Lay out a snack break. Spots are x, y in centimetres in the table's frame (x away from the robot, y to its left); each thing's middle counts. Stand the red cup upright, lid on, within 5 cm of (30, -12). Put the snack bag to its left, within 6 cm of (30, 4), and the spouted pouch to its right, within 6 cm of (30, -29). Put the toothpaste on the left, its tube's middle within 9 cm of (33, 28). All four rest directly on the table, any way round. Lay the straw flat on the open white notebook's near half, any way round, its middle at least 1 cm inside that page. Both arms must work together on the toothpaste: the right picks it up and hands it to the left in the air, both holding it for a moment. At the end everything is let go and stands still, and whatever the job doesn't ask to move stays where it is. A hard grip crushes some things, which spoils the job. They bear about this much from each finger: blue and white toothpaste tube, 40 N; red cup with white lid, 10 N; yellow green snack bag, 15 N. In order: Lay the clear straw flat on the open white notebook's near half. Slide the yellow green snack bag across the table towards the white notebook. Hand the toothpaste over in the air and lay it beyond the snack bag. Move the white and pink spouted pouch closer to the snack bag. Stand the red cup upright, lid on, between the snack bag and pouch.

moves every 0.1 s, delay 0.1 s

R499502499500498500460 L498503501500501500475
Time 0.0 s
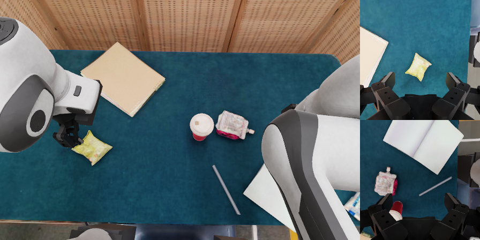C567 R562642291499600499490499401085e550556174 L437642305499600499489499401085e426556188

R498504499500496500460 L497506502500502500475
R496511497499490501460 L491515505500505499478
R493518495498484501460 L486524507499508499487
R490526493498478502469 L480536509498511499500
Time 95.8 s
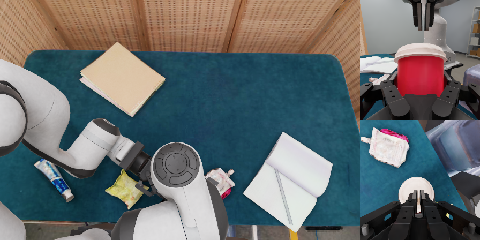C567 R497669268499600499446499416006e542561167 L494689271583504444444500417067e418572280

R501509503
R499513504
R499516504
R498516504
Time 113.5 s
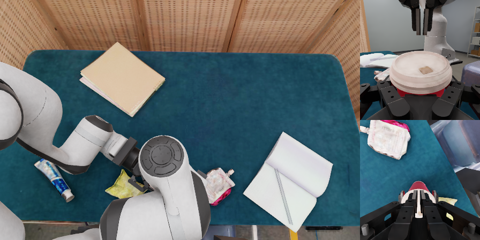C567 R492673273500600500445500417006e534560173 L488692275584505446446499416074e415574281

L499506500
L501503499
hold
L501498499
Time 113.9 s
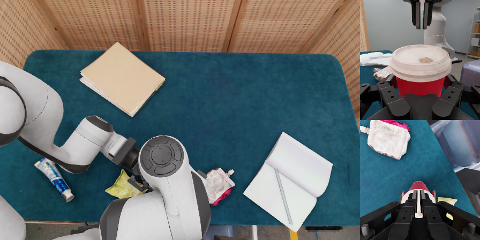C567 R492673273500600500445500417006e534560173 L488694276584503445445498416074e414577283

L501497499
L500497500
L500497500
L500497500
L500497499
L500497499
L500497499
L499497499
L499497500
L499497500
L499497500
L500497500
R499503501 L500496500
R498505502 L500497500
R498507502 L499497500
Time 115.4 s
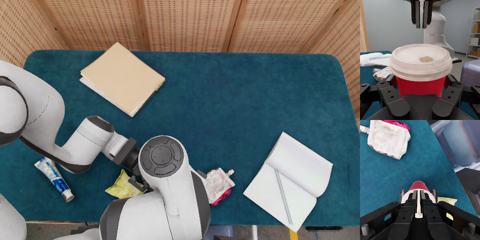C567 R492673273500600500445500416006e534559173 L488694276583503445445499417074e414577284

R498509502 L499497500
R498510503 L499497500
R499510503 L500497500
R501510503 L500497500
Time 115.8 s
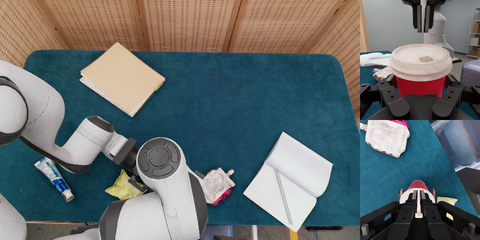C567 R491675273500600501445500416006e533558175 L488694276583503445445499417074e414577284

R502509504 L500497500
R503508504 L500497500
R503508503 L499497500
R503507503 L499497500
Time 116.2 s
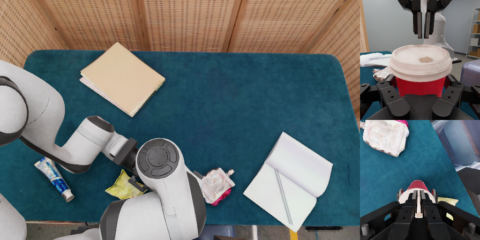C567 R490677273500600500446500416006e533557178 L488694275583503445445499417074e414577284

R504507502 L499498500
R504506503e492502500 L499498500
R504505503e492503499
R504504503
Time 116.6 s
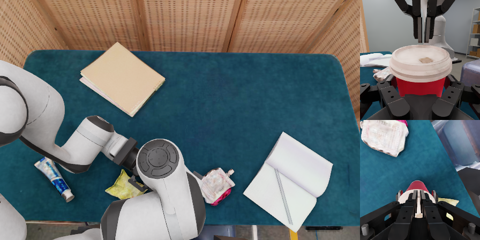C567 R490678273500600500445500416006e532557179 L488694276583503445445499417074e414577284

R504503503
R503503504
R503503503
R504504503
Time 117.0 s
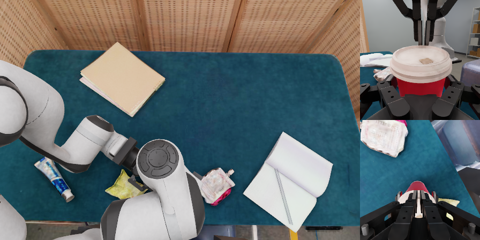C567 R490679273500600500445500417006e532557179 L488694276583503445445499417074e414577283

R504504503
R504505503 L500500498
R500500500 L500500498
hold
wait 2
